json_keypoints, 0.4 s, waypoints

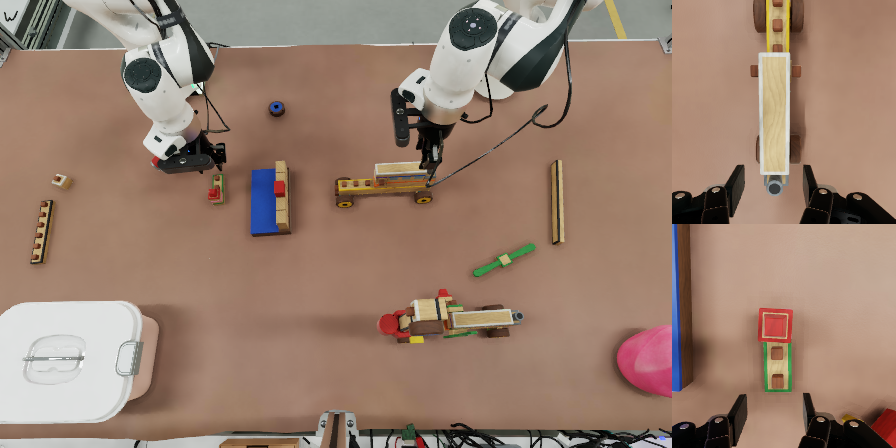R 337 -344 75, 0 0 -100, 13 -99 0, 51. L 383 222 200, 1 0 -100, -100 -4 -1, 52. Camera 830 28 933, -35 -2 -94, 0 100 -2
{"right": {"points": [337.0, -344.6, 195.3, 332.6, -309.1, 75.4, 341.7, -379.7, 75.3]}, "left": {"points": [382.2, 221.7, 319.6, 347.1, 220.1, 199.3, 419.4, 222.9, 199.9]}}

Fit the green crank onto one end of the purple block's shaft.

{"right": {"points": [339.7, -344.1, 195.9, 335.2, -308.2, 76.0, 344.4, -379.3, 75.8]}, "left": {"points": [384.0, 220.1, 317.9, 348.7, 218.7, 197.7, 420.3, 221.4, 198.0]}}
